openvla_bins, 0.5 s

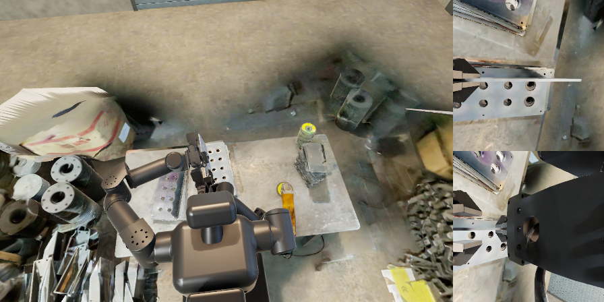R -108 115 1278, -7 -49 87, 95 -29 -9, 33. L -119 55 1340, 14 16 98, 95 -29 -9, 4. Camera 1363, -2 -52 -85

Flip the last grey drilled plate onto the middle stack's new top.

130 133 137 128 128 128 0 128 128 128 128 128 128 0
